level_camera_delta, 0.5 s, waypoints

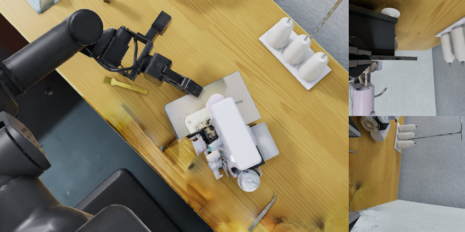R 228 884 -123, 60 28 75, 78 -2 -62, 107. L 47 937 271, 88 9 -47, 5 -99 -11, 9. Camera 1053, 0 98 22, 100 0 0

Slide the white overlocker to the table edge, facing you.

L504487508489502488491
